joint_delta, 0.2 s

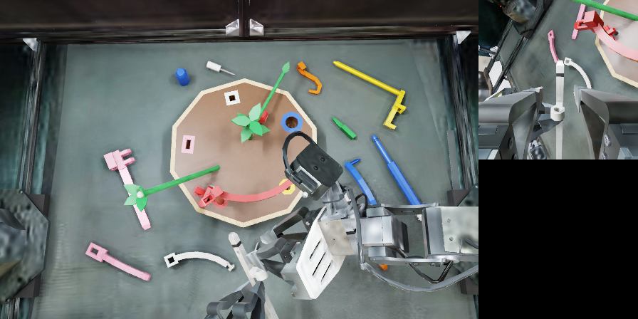R joints -2 -11 31 11 20 44, -6 -17 215, -4 76 -65, 57 -51 -64, 32. L joints -27 18 6 54 65 22, -64 -9 165, 57 -49 -66, 6 -78 63, 10. Camera 2 5 718, 22 1 -98, -1 -100 -1

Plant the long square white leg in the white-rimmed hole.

R493500492511496488501 L493498499506500502490
